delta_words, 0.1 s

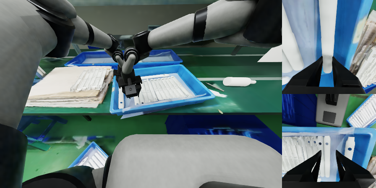R -41 298 282, 13 98 -13, -98 10 -18, 41. L -143 344 433, -25 97 -7, -95 -26 -18, 25. Base. Camera 396, -1 71 70, 100 1 0

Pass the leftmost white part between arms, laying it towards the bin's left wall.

R right 0 open 1 L left 4 down 10 tipleft 2 close 13 B500500500
